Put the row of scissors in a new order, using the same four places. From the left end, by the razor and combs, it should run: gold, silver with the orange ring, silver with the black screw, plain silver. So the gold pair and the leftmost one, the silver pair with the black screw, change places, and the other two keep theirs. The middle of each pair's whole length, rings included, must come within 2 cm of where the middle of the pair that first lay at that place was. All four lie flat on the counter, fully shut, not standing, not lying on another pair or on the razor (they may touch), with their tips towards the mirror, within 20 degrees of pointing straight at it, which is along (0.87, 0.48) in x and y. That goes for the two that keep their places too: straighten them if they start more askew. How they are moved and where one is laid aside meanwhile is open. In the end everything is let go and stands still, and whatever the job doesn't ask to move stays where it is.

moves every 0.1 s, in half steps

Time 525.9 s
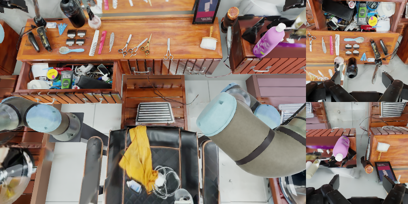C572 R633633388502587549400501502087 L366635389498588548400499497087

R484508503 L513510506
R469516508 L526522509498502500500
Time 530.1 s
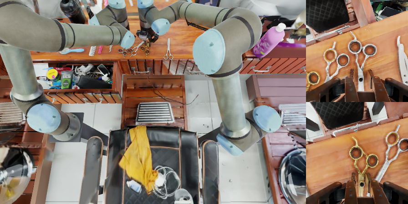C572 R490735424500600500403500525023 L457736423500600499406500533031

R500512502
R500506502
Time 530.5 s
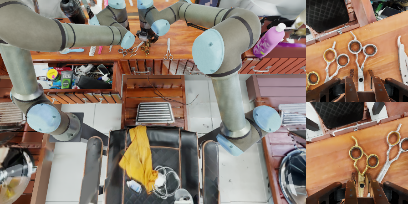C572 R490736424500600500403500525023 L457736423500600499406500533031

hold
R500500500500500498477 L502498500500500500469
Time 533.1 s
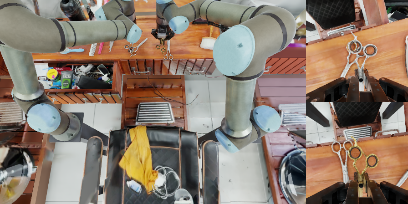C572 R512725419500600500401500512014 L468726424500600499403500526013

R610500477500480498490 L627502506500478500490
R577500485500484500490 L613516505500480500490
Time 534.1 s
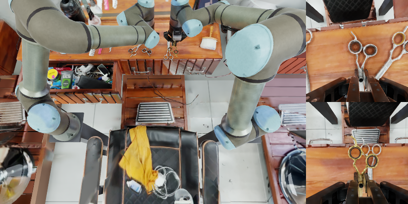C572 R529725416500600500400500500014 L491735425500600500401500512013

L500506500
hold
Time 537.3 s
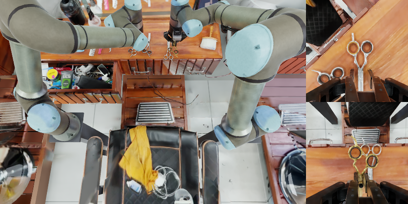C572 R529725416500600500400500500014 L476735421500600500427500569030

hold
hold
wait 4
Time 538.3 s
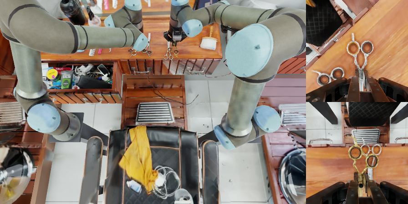C572 R529725416500600500400500500014 L476736421500600500427500569011

L500500500500500500489
L500500500500500500489
L500488500500500500489
L500476500
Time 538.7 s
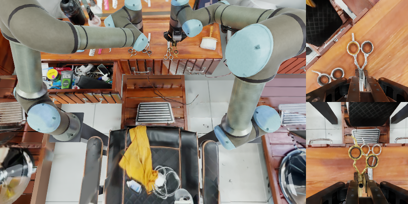C572 R529725416500600500400500500014 L476735421499600500427500569011

L500466500500492500490
L500464502502484498490
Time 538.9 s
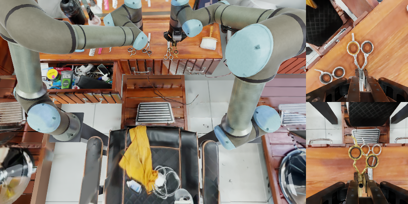C572 R529725416500600500400500500014 L476732421499600499425500567011

L498476502502466498490
L498486500502454500490
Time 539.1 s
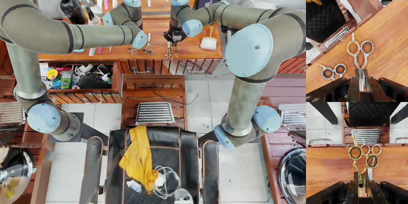C572 R529725416500600500400500500014 L476731421500600500419500558011

L494496501500442500490
L494494499500438500490
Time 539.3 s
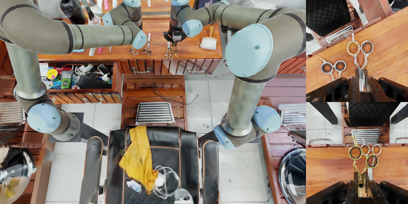C572 R529725416500600500400500500014 L475730421500600500411500546011

L496496499500440500490
L496494501500444500490
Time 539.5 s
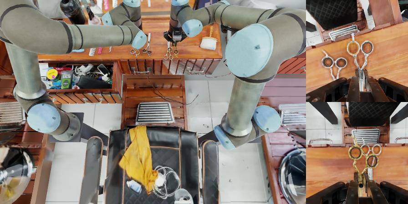C572 R529725416500600500400500500014 L475730420500600500403500524011

L496496501500458500490
L496496501500468500490
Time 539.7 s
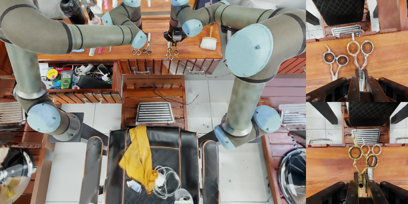C572 R529725416500600500400500500014 L475730420500600499401500511011

L496496501502484500490
L498496502502494500490
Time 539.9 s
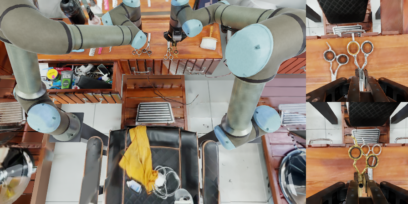C572 R529725416500600500400500500014 L474730420499600500400499506011

L500496502
L500496502
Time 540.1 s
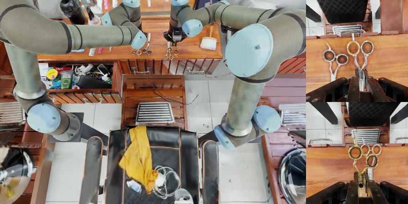C572 R529725416500600500400500500014 L474730420499600500400499506011

L500496502
L500496502
L500496502
hold
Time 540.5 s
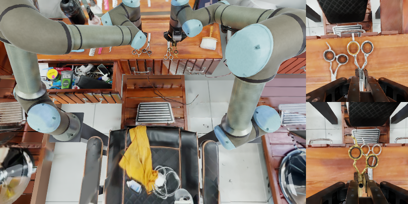C572 R529725416500600500400500500014 L474730420500600500400500506011

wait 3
L500512502
L500524502
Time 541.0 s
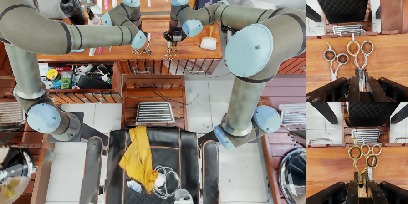C572 R529725416500600500400500500014 L475730420500600500400500506011

L498532500
L496532499498498500490
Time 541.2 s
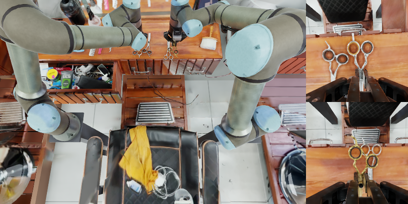C572 R529725416500600500400500500014 L475733421500600500400500506011

L496524499
L498520498
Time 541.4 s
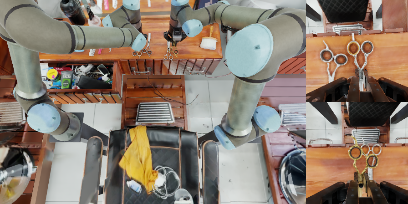C572 R529725416500600500400500500014 L474735421500600500400500505011

L500510498
L498508498
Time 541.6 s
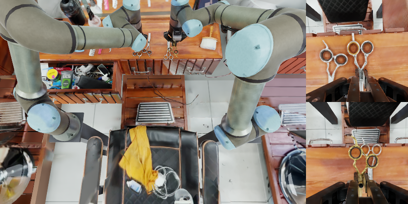C572 R529725416500600500400500500014 L474735421500600500400500505011

L500506498
L500506498
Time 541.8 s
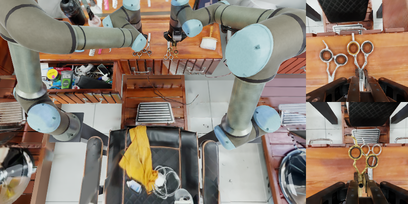C572 R529725416500600500400500500014 L474735421500600500400500505011

L500506498
hold
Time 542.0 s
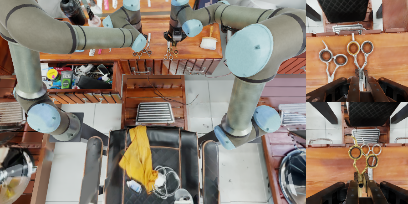C572 R529725416500600500400500500014 L474736421500600500400500505011

hold
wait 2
L500500500500500500514
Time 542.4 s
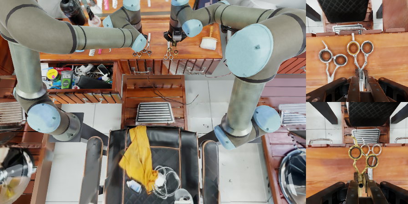C572 R529725416500600500400500500014 L474736421500600500400500505011

L500500500500500500511
L500500500500500500511
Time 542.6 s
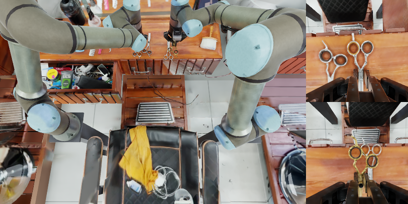C572 R529725416500600500400500500014 L474736421500600500400500505020

hold
L500484500
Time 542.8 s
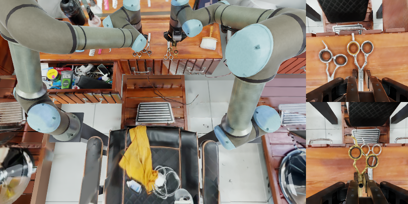C572 R529725416500600500400500500014 L474736420500600500400500505021

L500468500
R482502501 L484432493
